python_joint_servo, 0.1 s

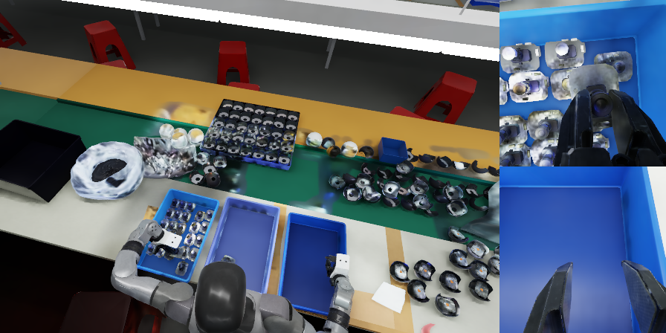R joints 22 -52 -34 -2 50 37 20, 220 -396 92, 78 -8 -62, -11 -99 -1, 37. L joints -66 89 -76 17 -31 -28 -79, 224 235 108, -15 -40 -90, -94 33 1, 15. Camera -130 -46 1120, 62 0 -79, 5 -100 3
right.servo_j([0.386, -0.908, -0.593, -0.032, 0.881, 0.640, 0.355])
right.gripper.move(0.037)
left.servo_j([-1.145, 1.561, -1.326, 0.297, -0.547, -0.482, -1.382])
left.gripper.move(0.015)

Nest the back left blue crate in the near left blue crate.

right.servo_j([0.375, -0.919, -0.597, 0.019, 0.871, 0.624, 0.381])
right.gripper.move(0.038)
left.servo_j([-1.109, 1.588, -1.334, 0.350, -0.566, -0.564, -1.389])
left.gripper.move(0.000)
